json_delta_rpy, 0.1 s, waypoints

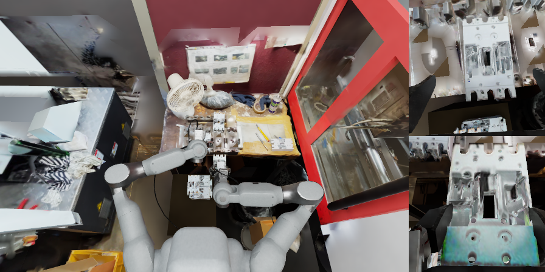R 475 -86 127, 68 -2 -74, -3 -100 0, 74. L 613 18 158, 52 -3 -85, -6 -100 0, 96. Camera 65 -26 1229, 49 3 -87, 1 -100 -2

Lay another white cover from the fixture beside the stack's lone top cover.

{"right": {"position": {"x": -30.6, "y": 39.6, "z": -90.0}, "rotation": {"roll": -0.8, "pitch": 2.1, "yaw": 0.0}, "grip": 0.33}, "left": {"position": {"x": 16.2, "y": -13.8, "z": 2.0}, "rotation": {"roll": 0.4, "pitch": -1.0, "yaw": 0.0}, "grip": 0.97}}
